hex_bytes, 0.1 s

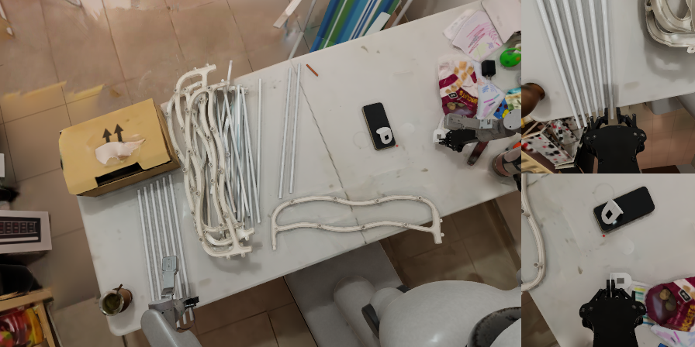R 628 1158 337, -40 92 6, 14 0 99, 2. L -239 1166 -185, 0 100 0, 98 0 18, 19. Camera 1231, 0 98 19, 100 0 0

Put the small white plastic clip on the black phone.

84281B8177F781981AFFF800800800800800800BE5
